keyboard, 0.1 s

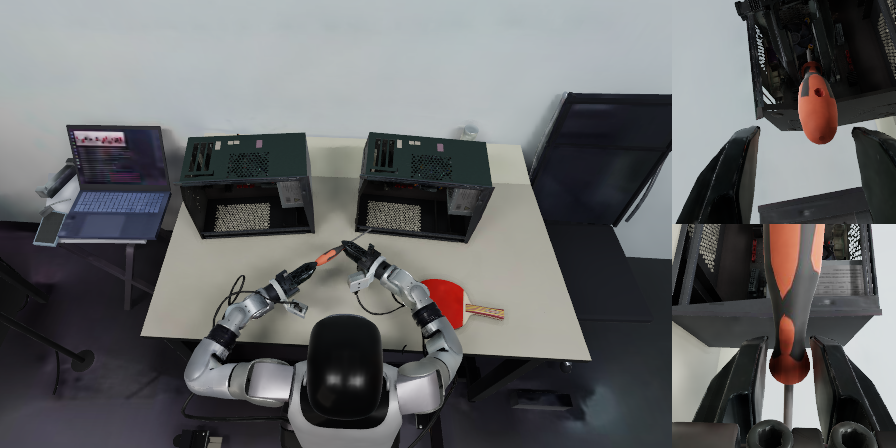R 33 883 540, -77 3 64, -1 -100 3, 20. L -49 876 472, 80 -4 59, -14 96 25, 44. Camera 1047, 1 82 57, 100 -1 0

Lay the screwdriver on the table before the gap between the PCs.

R> x20 L> j1
